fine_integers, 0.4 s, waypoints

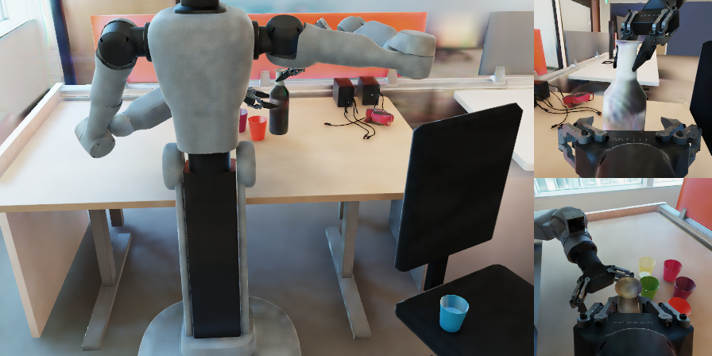R 328 -234 324, 28 75 -59, 94 -35 0, 29. L 322 -220 243, 19 -95 -24, -98 -20 0, 102. Camera -1460 -90 919, 87 -5 -48, -6 -100 0
32847,-23432,32369,-19894,-13774,-10064,2904,32229,-21953,24302,15534,-12662,12105,10180

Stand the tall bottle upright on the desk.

32839,-23432,32364,-19902,-13774,-10077,0,32745,-24317,23645,15577,-12668,12132,10180
